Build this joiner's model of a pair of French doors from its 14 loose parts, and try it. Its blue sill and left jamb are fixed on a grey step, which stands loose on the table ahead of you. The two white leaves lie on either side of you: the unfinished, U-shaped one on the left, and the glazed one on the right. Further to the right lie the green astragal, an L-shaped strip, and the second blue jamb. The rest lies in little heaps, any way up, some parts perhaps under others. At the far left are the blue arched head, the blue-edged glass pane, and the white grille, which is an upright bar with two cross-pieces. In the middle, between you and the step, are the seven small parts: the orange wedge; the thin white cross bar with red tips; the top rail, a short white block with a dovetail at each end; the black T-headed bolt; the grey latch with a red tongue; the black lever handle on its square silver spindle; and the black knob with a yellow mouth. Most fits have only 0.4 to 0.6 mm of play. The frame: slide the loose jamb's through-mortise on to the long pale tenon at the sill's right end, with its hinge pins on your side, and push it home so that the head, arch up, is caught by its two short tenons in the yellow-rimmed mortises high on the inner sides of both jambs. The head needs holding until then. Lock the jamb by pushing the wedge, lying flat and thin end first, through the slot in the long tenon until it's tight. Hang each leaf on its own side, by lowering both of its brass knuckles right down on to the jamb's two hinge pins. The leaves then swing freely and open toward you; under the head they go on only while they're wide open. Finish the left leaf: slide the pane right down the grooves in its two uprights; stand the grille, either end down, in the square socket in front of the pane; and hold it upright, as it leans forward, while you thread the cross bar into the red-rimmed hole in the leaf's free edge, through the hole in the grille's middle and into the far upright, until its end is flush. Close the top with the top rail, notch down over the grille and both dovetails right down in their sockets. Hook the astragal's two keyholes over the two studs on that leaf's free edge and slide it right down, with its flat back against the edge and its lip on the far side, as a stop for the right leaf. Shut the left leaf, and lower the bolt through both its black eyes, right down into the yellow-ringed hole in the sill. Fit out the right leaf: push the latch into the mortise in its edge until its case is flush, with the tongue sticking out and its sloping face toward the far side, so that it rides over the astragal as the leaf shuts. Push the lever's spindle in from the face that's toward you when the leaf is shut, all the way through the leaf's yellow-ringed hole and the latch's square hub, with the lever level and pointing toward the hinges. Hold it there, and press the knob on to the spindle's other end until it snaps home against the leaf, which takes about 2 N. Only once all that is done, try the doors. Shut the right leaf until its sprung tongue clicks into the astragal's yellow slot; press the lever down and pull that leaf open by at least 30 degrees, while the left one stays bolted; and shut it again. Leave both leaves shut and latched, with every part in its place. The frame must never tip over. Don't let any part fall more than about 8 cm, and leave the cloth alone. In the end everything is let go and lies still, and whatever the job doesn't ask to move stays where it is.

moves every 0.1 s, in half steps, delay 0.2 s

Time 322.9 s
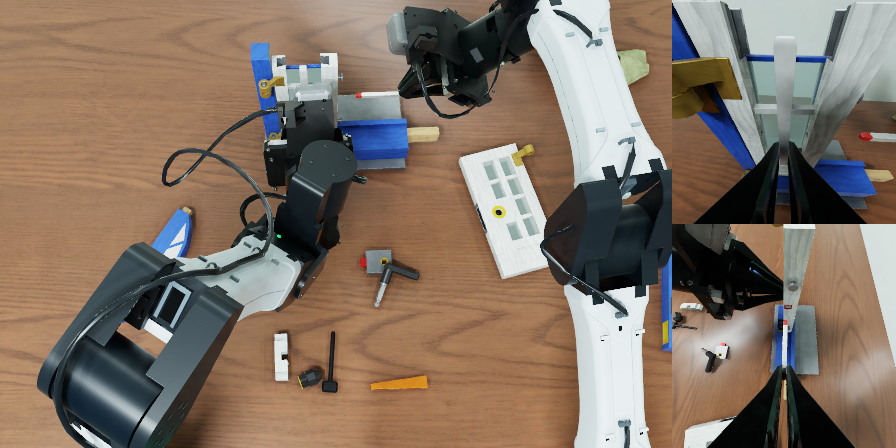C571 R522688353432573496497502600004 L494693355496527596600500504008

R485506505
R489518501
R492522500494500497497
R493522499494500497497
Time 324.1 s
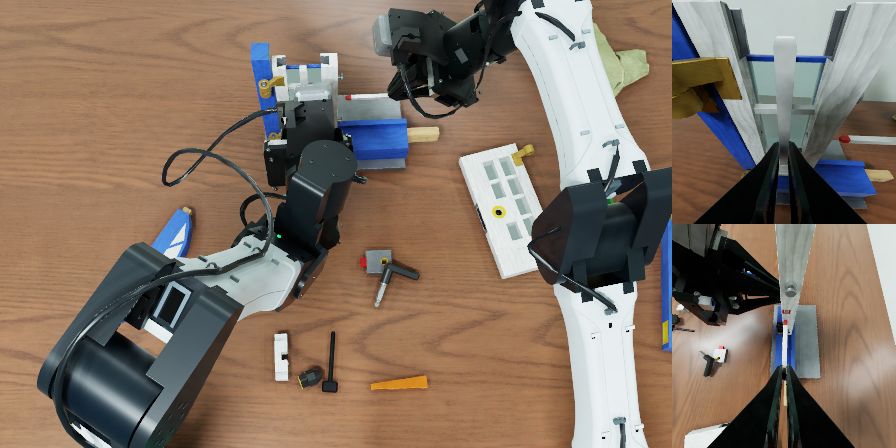C571 R519690354434575496497504600004 L494693355496527596600500504008

R500496500
R501496499
R501496499
R501496499
R500496500
R500496500
R500496500
R500496503
hold
R500496500
R500496503
R500496503
R500496503
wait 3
R496502499
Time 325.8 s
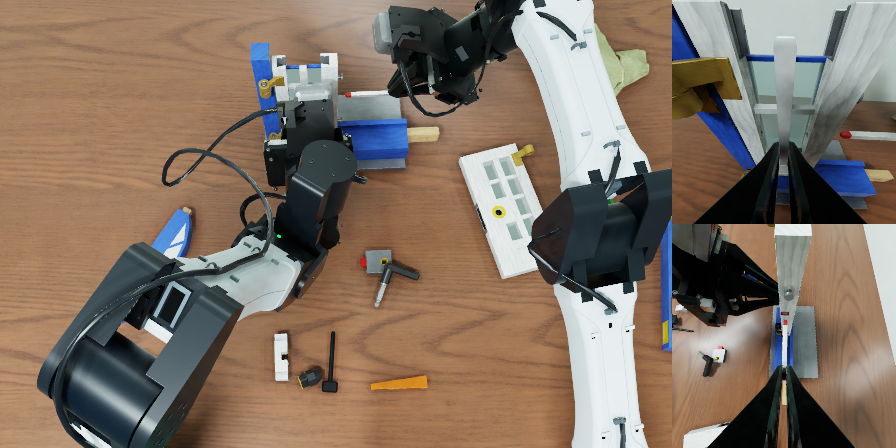C571 R519689354434575497497502600004 L494693355496527596600500504008

R490502499
R487502499
R484502499
R487504499
R493508499
R496508499
R497508497
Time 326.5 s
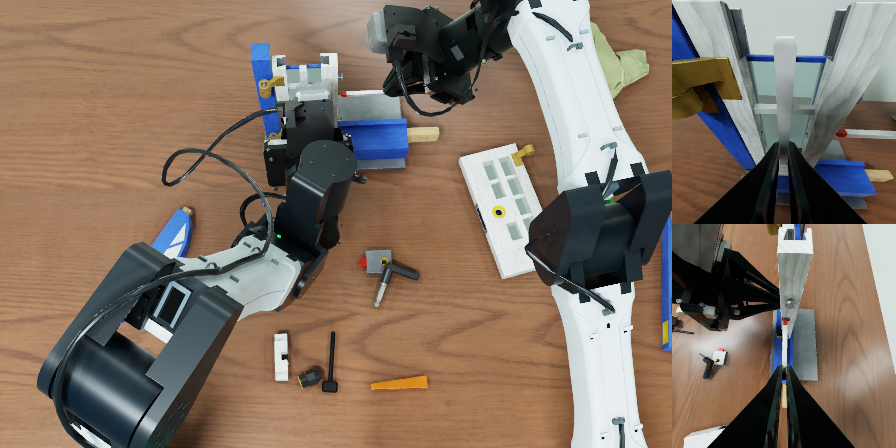C571 R517688354434575497497502600004 L494693355496527596600500504008

R497508497
R497508497
R499508499
R499508499
R500508500
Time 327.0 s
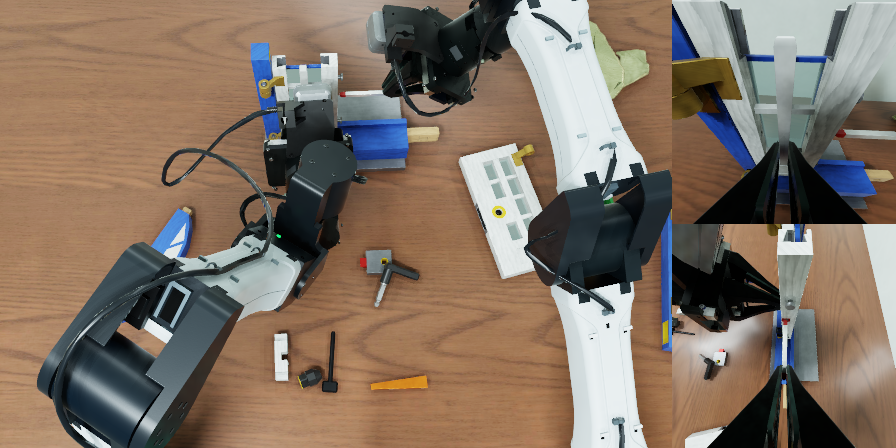C571 R517688354434575496497502600004 L494693355496527596600500504008

R501508499
R500508500
R500508500
R500506500
R500504500
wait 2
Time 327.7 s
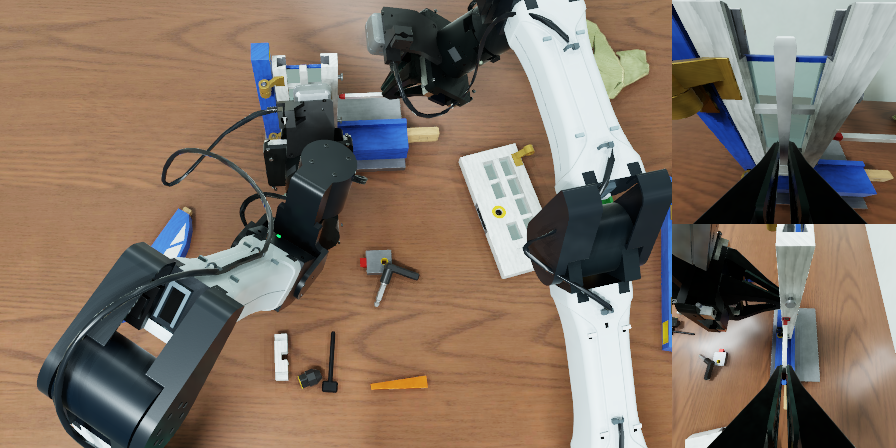C571 R517689354434575496498504600004 L494693355496527596600500504008

R500496500
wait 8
R500496500
R500494500
R500494500
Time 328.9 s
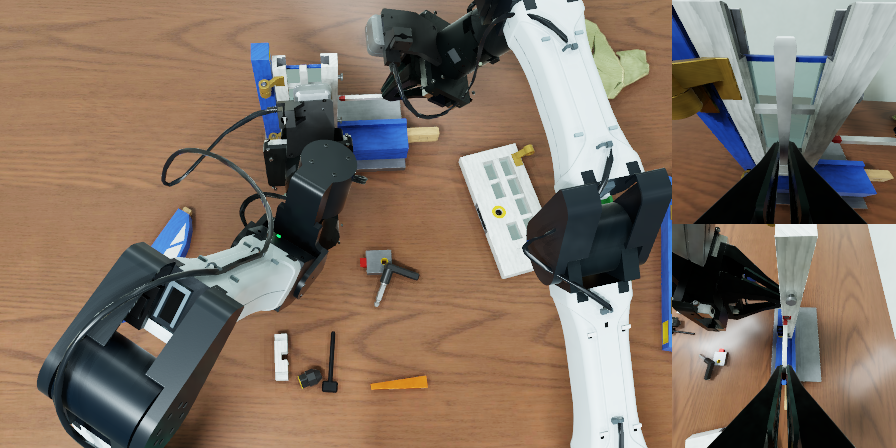C571 R517690353434575495498504600004 L494693355496527596600500504008

R499494501
R499494501
R497492503
R497492503
R497492506
R497498503
R499500504
R497506503
R499512501
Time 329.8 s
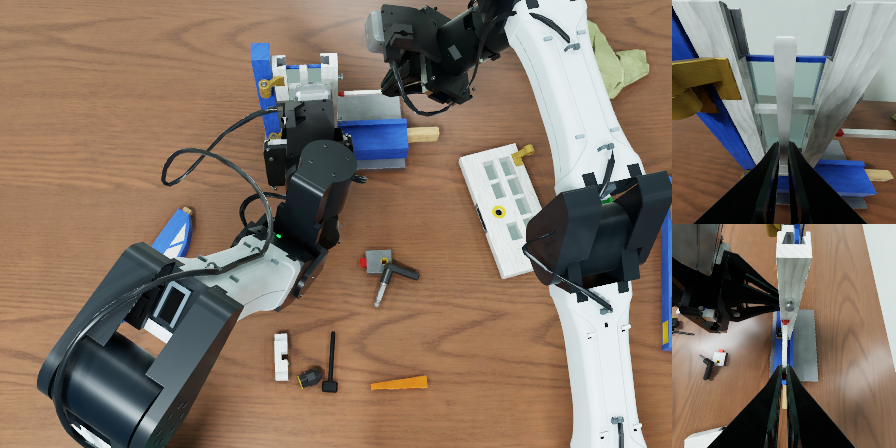C571 R517687354434575497497502600004 L494693355496527596600500504008

R500514500
R500510500
R501506499
R500504500
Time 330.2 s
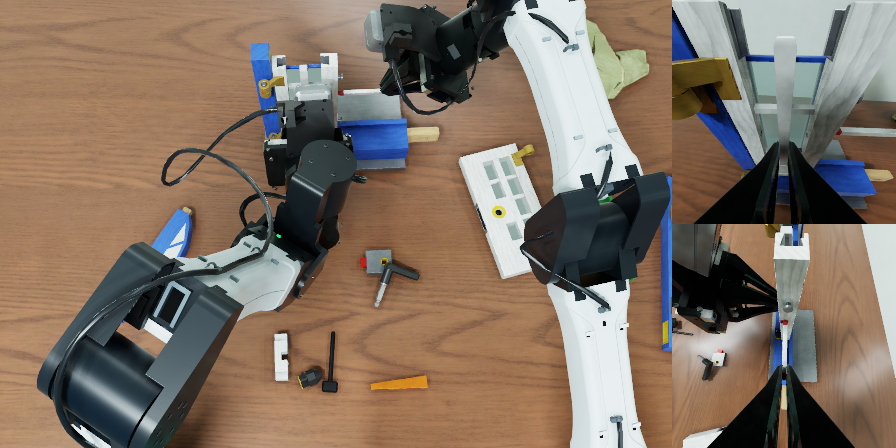C571 R517688354434575497497502600004 L494693355496527596600500504008

hold
hold
R501496501
R500496500
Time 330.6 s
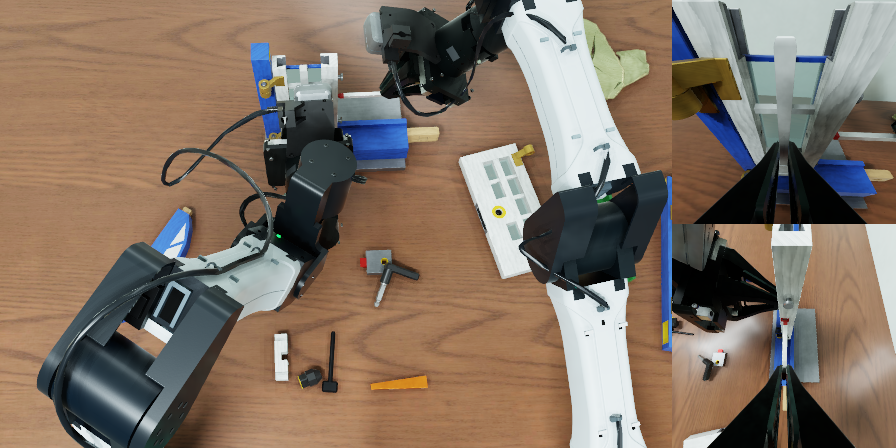C571 R517689354434575496497503600004 L494693355496527596600500504008

hold
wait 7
R500494500
R500492500
R500492503
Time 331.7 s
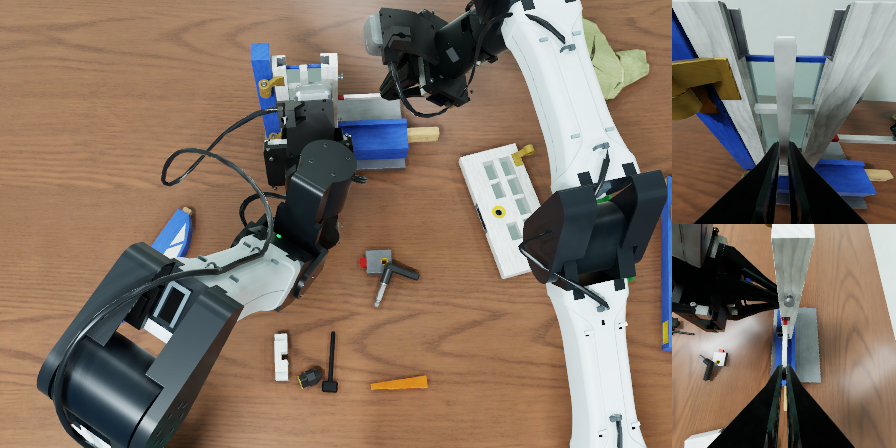C571 R517690354434575495498504600004 L494693355496527596600500504008

R500492503
R499492501
R499492501
R499492499
R497492497501500499497
R497492497
R499492499
R499494499
R501496499
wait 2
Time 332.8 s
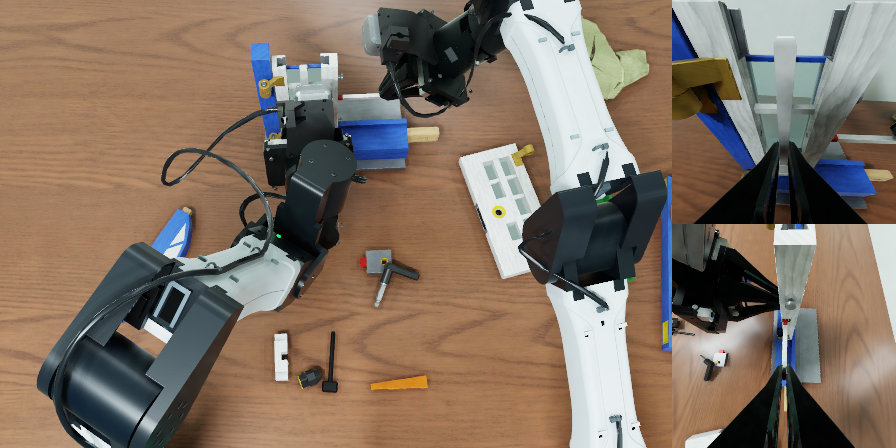C571 R516689354434575495497504600004 L494693355496527596600500504008

hold
R499506501
R499506501
R499504501
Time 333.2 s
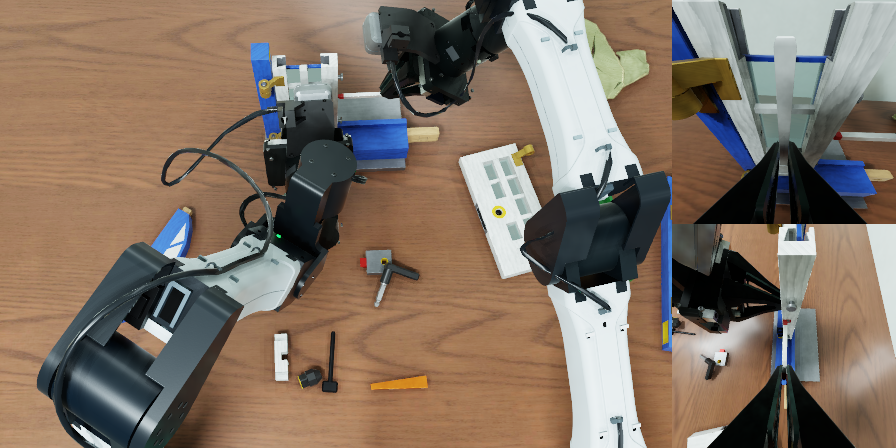C571 R517688353435576496498503600004 L494693355496527596600500504008

R499504501
R499504501
R499504501
R499504501
R499506501
R499506501
R497506500
R499508501
R499510499
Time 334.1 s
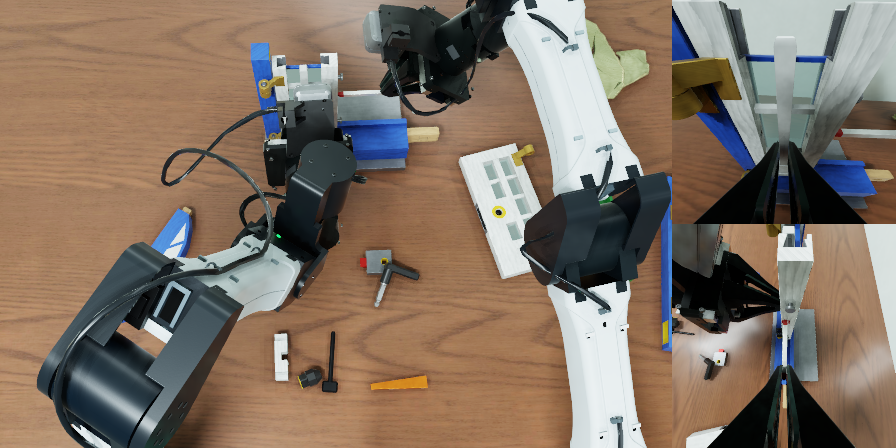C571 R517687354435576497498502600004 L494693355496527596600500504008

R499510499
R499510499
R500510497
R500510497
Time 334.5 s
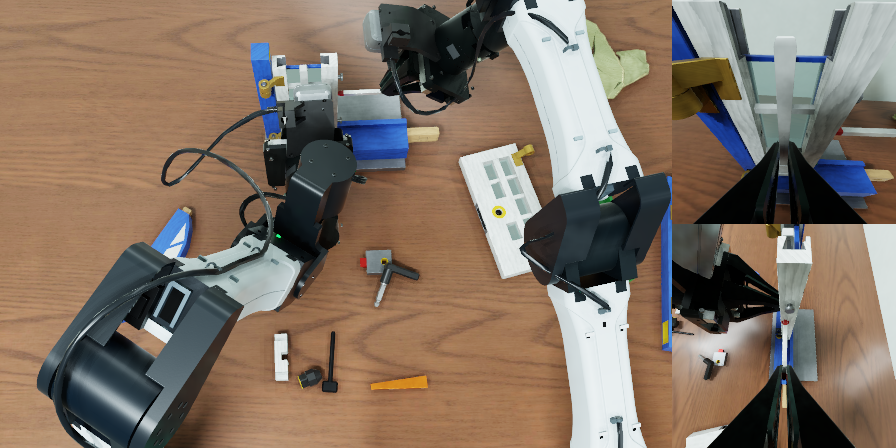C571 R517687354435576497498502600004 L494693355496527596600500504008

R500510497
R500508497
R500506497
hold
hold
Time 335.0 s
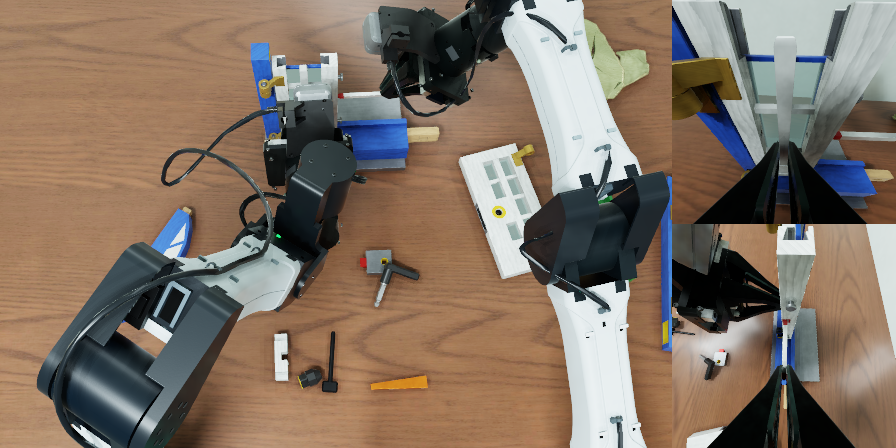C571 R517688354435576496498503600004 L494693355496527596600500504008

R497502500
R497500500
R494500500
R493498502
R490498502
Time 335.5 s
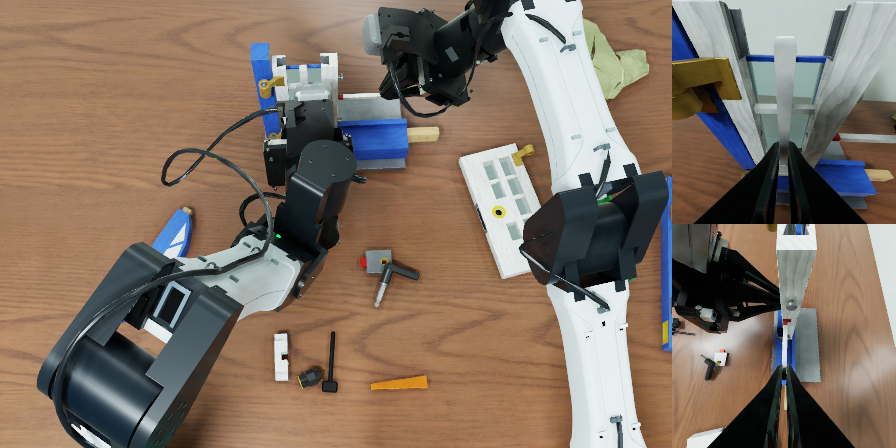C571 R516689353435576495498504600004 L494693355496527596600500504008

R489496503
R487492502
R487492502
R492492503
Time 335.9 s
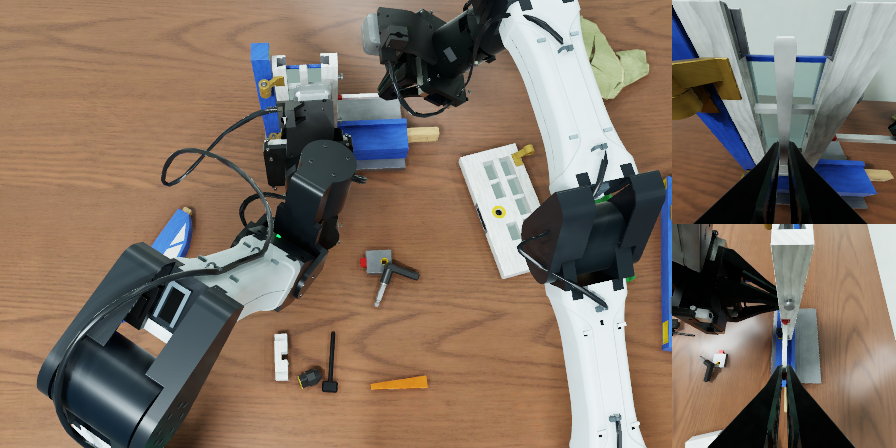C571 R516689354434575495498504600004 L494693355496527596600500504008

R493492502
R494492503
R502492504
R503492503
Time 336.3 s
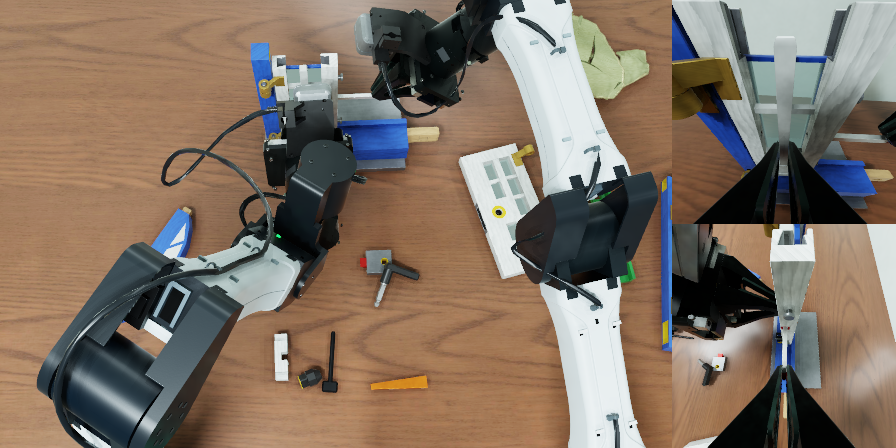C571 R514689354434575495497504600004 L494693355496527596600500504008

R503492503
R503492503
R503492503
R504494504
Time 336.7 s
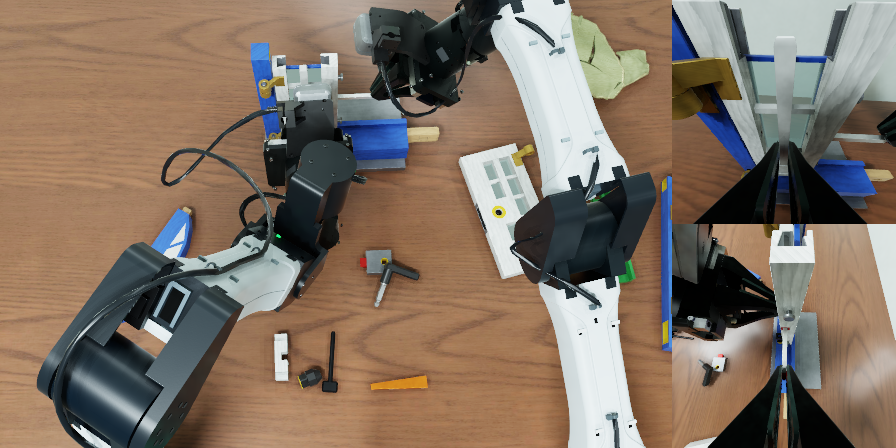C571 R514689354434575495497504600004 L494693355496527596600500504008

R503494503
R503494503
R503494503
R503496503
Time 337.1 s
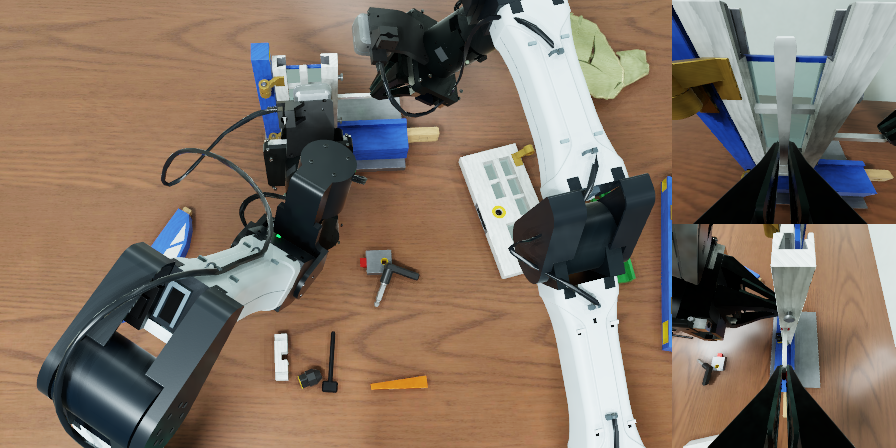C571 R514689354435575495497504600004 L494693355496527596600500504008

R503496503
R503496503
R501496501
R500496500
hold
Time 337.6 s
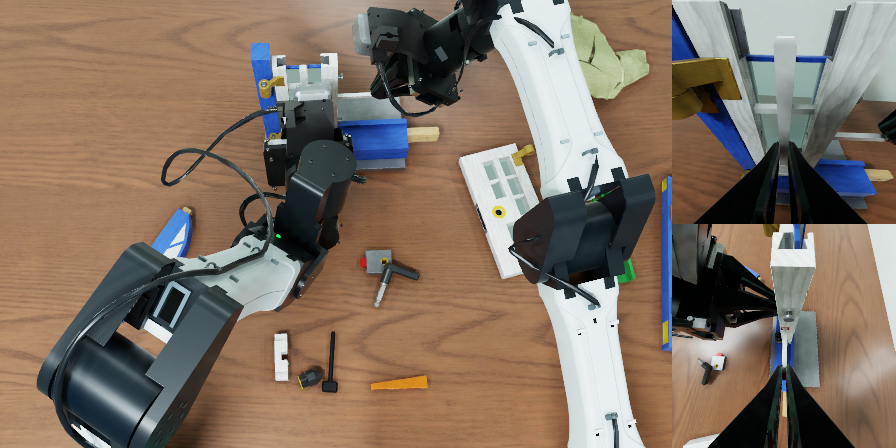C571 R514689354435576496497503600004 L494693355496527596600500504008

hold
hold
hold
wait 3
R501496499
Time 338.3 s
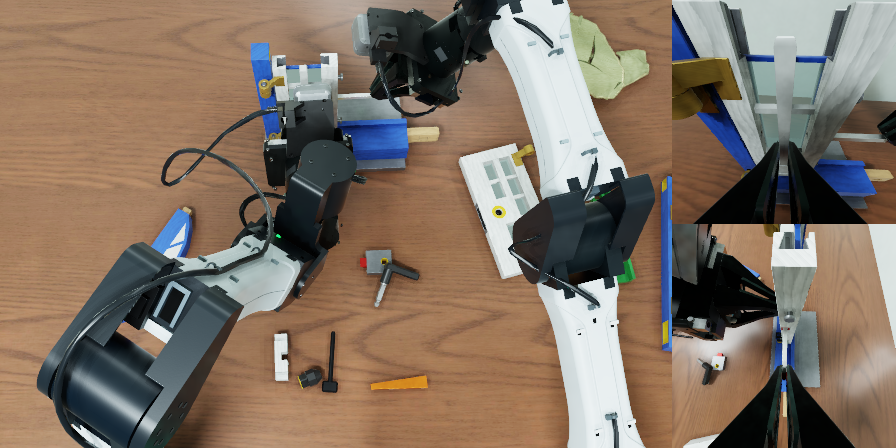C571 R514689354435576495497504600004 L494693355496527596600500504008

R501496499
R503496500
R499496504
R496498507506500500497
R492502509
R489506509
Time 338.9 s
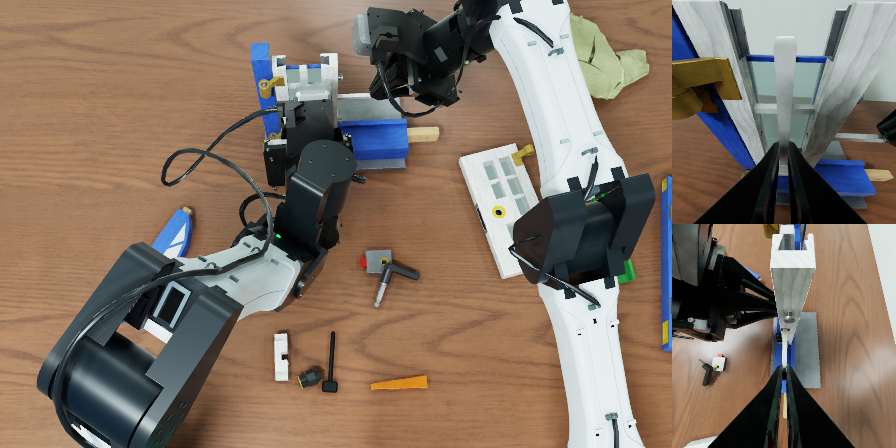C571 R514689354435575495497504600004 L494693355496527596600500504008

R489506503500500500497
R487502502
R484500499
R482498502
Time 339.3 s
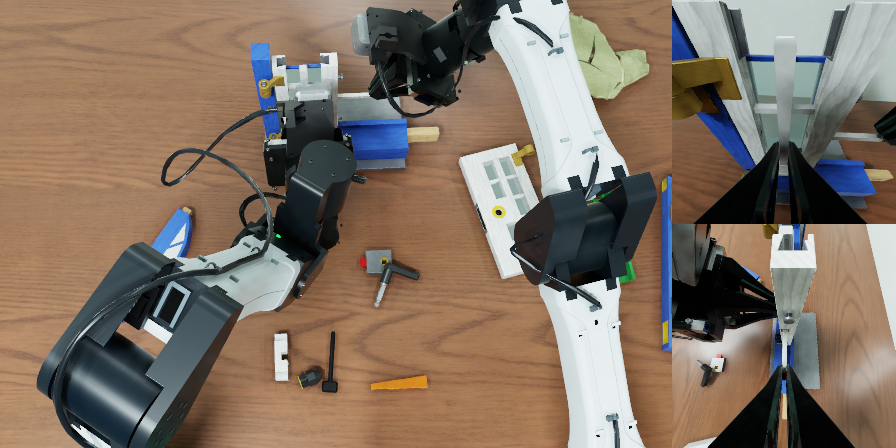C571 R513689354435575496497503600004 L494693355496527596600500504008

R480500501
R480500501
R480502501
R483502501
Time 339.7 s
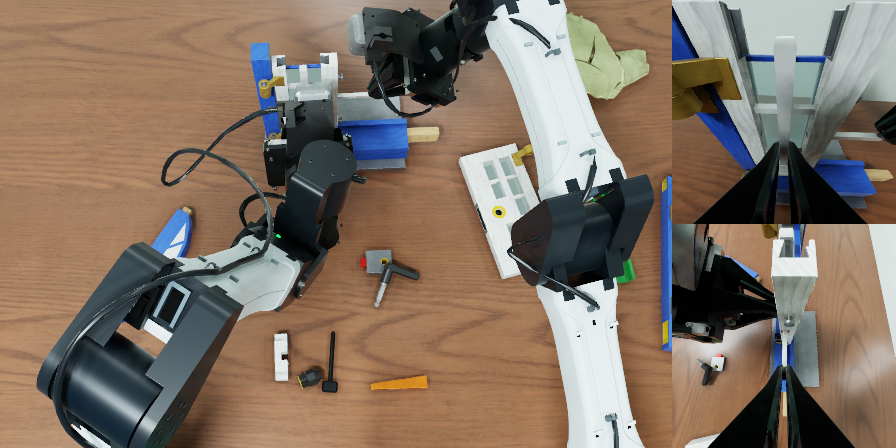C571 R513689354436577497498503600004 L494693355496527596600500504008

R483502501
R483502501
R483502501
R486502501
R487502499
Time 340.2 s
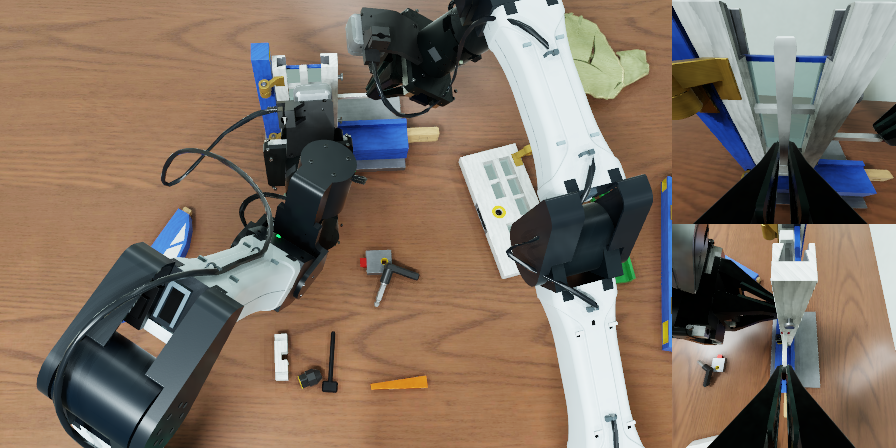C571 R512689354436577496498503600004 L494693355496527596600500504008

R492502500
R493502499
R496502499
R496502499
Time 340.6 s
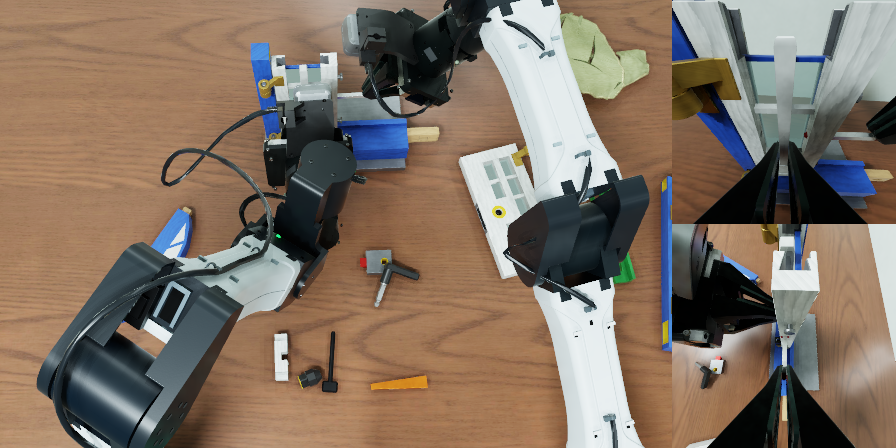C571 R511689354436577497498502600004 L494693355496527596600500504008

R496502499
hold
hold
hold
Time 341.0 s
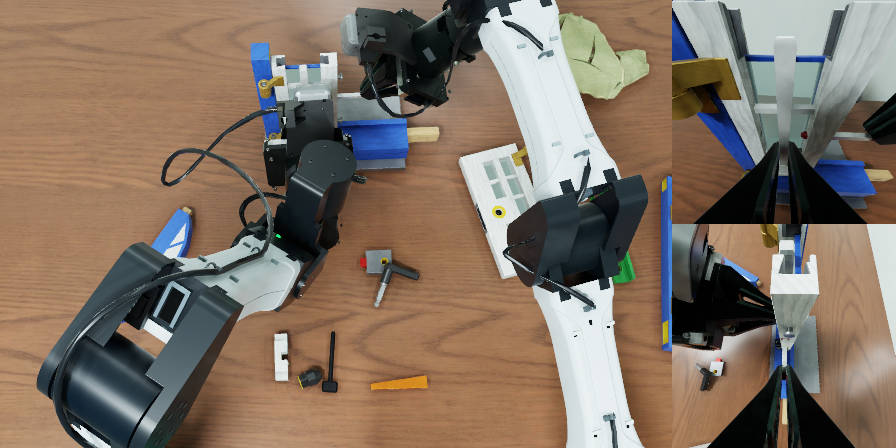C571 R510689354435576496497503600004 L494693355496527596600500504008

R504514498497500494497
R506528497495500490497
R508518494495500490520
R514508491497502489520
R534508498500504492514
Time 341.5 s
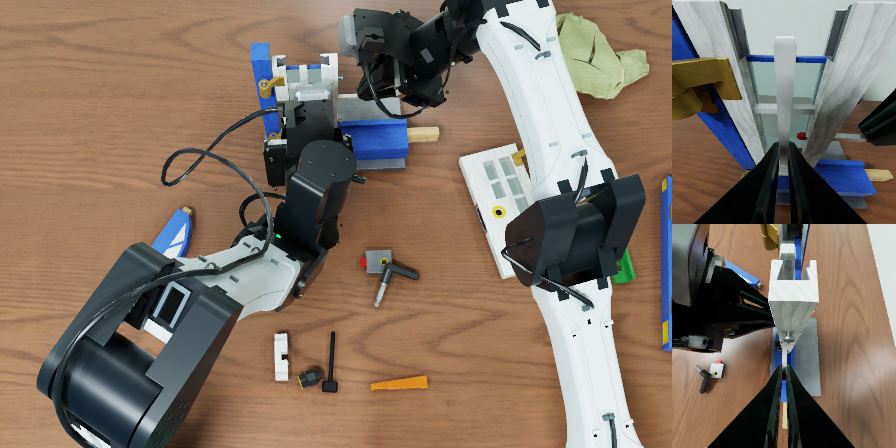C571 R509689353434575495497504600006 L494693355496527596600500504008

R553510507500506494500
R555500504501506493500
R556482510509504505500
R551476509511504515500
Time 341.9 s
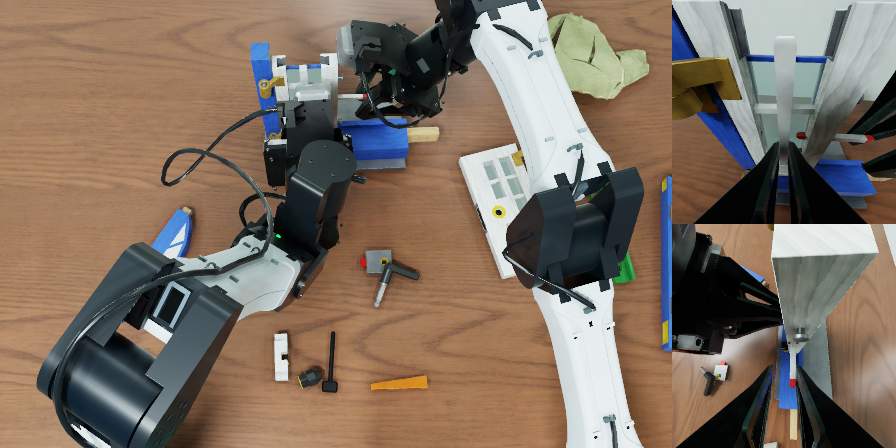C571 R510694351433574490497510599022 L494693355496527596600500504008

R544476502508502526500
R538478500507502534500
R527478500508500539500
R521474500508500545500
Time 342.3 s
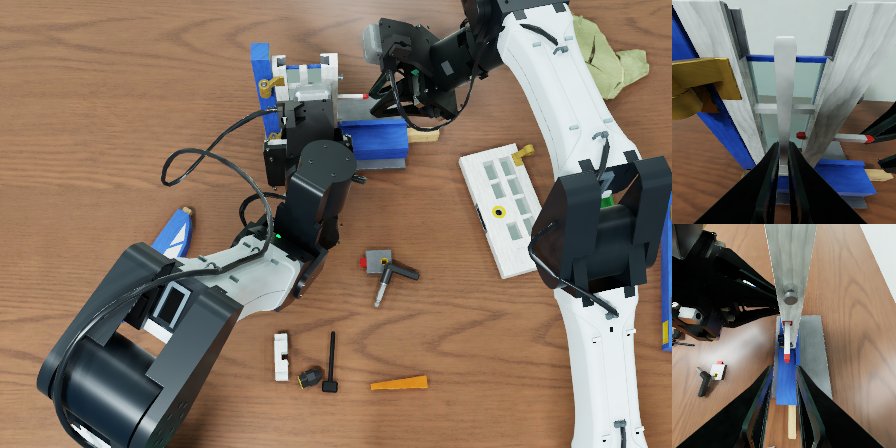C571 R514694353424565492498509600022 L494693355496527596600500504008

R516474501508500545500
R517476499505500545500
R517474499506500532500
R520468502506500532500
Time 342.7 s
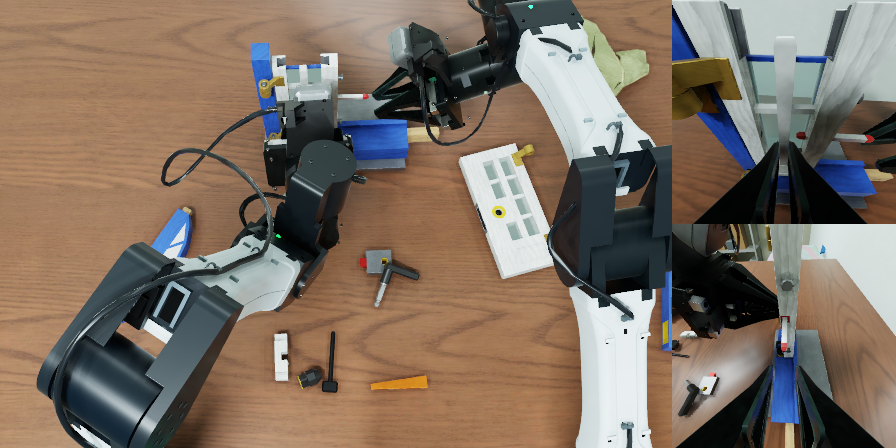C571 R514696353410543493496508600022 L494693355496527596600500504008

R520470505509502535500
R523482505506502532500
R525492499497504524500
R523490502498504514500
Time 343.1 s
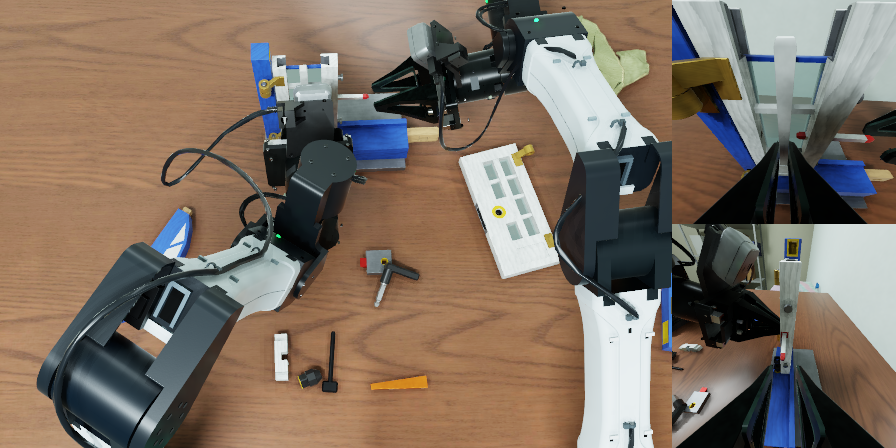C571 R514692354403522493493502600022 L494693355496527596600500504008

R523498499493506502500
R520496502496506496500
R520498505498506493500
R520498507500506492500
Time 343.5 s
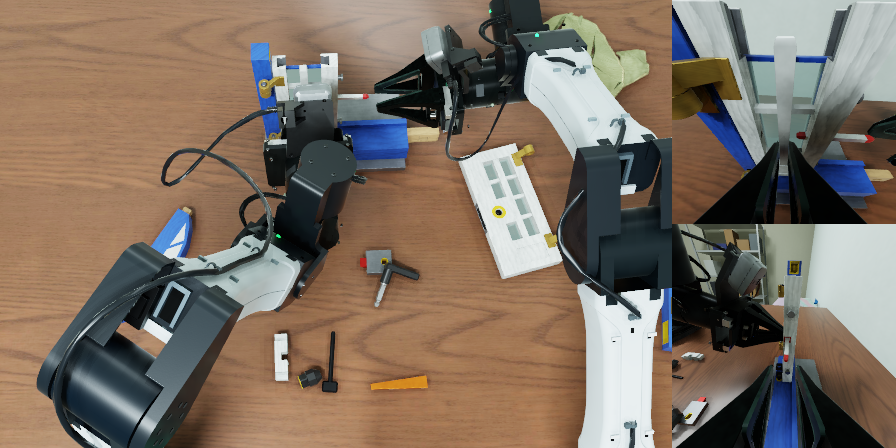C571 R514691353401510491492502600022 L494693355496527596600500504008

R520500507502508491500
R518500510505506491500
R513500504501506490500
R504494504504502493500
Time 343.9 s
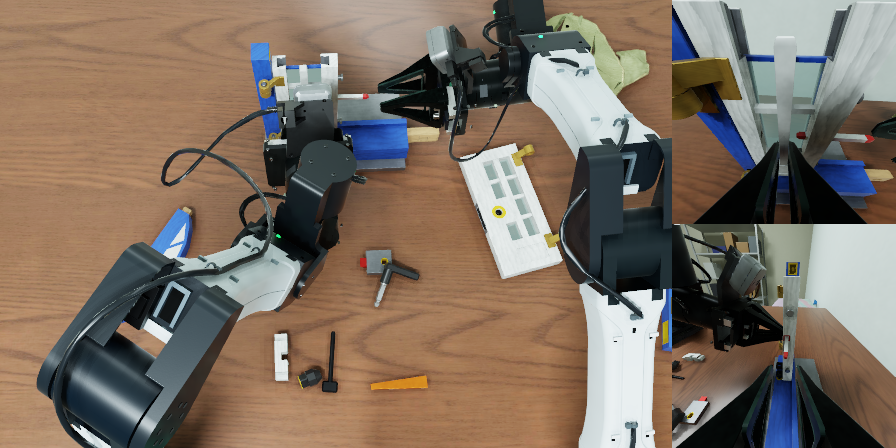C571 R516691354401510493493503600022 L494693355496527596600500504008

R500490503505500494500
R499492504507500498500
R499492507508500500500
R499494501
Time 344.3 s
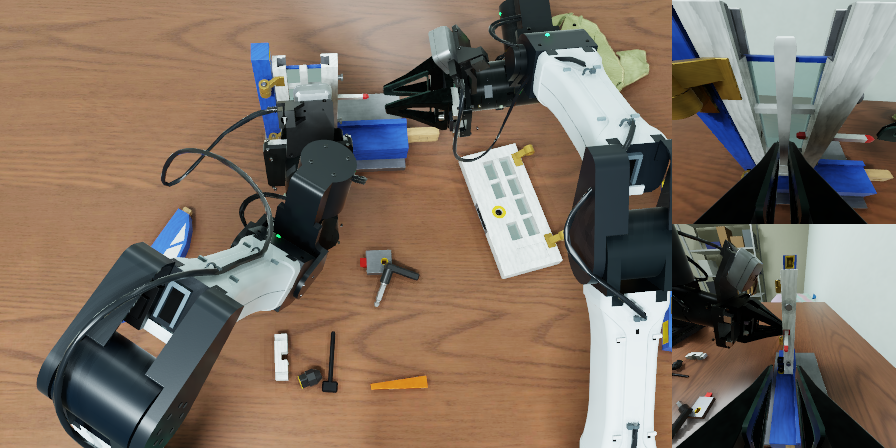C571 R517692354401514494495505600022 L494693355496527596600500504008

R499496499
hold
hold
hold
